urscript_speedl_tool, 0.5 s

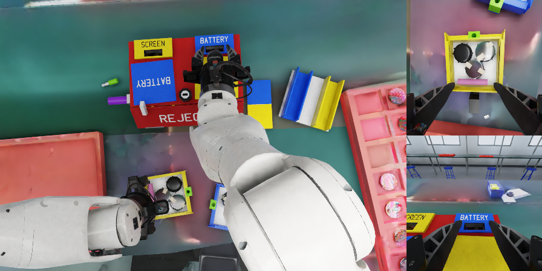R -10 728 270, -4 53 85, 100 0 5, 55. L -187 825 -92, 8 99 7, 16 6 -98, 81. Camera 868, -5 99 9, 100 5 0

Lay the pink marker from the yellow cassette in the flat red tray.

speedl(in_tool([0.005, 0.000, -0.012, 0.00, 0.00, 0.00]), a=5) # right
rq_move(83) # right
speedl(in_tool([0.000, -0.001, 0.019, 0.00, 0.00, 0.00]), a=5) # left
rq_move(0) # left
